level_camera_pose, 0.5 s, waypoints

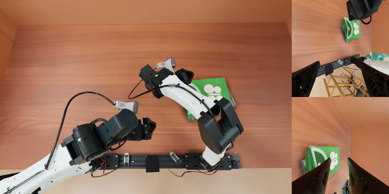R 168 719 336, 71 46 53, 51 -86 5, 41. L -21 649 113, 55 77 32, 83 -55 -8, 88. Camera 890, -1 95 32, 100 1 0
R542680334571546553551414505041 L495662278555577532583445492088

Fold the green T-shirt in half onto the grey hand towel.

done
